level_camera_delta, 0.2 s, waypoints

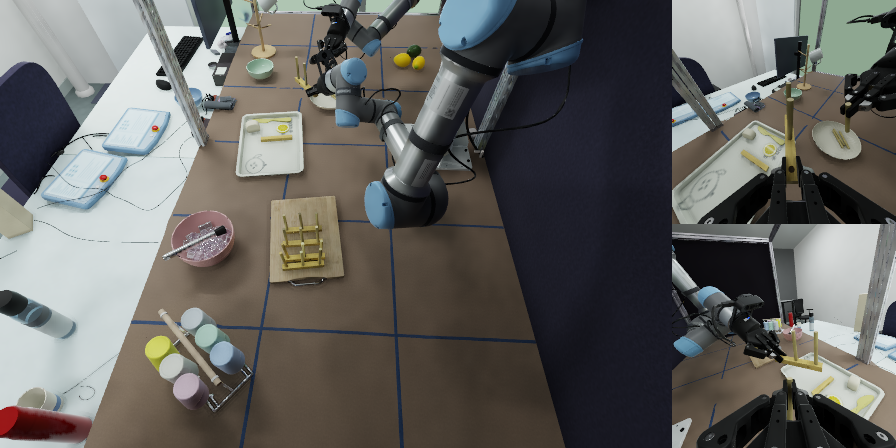R -50 732 1274, -37 38 -85, -89 13 45, 9. L -91 770 1138, -46 63 63, 81 0 59, 18. Camera 1015, -1 82 57, 100 1 0

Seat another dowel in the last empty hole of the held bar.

R490440453457510511491 L500500500500500500482
